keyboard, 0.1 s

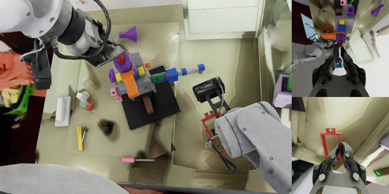R 19 818 204, -14 95 27, 93 3 37, 4. L -183 511 283, 30 95 6, -30 3 95, 0. Camera 847, -21 92 34, 97 23 0

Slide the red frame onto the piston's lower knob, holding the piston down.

R> a9 r6 s1 i4 j1 x4 L> r3 k1 q2 j2
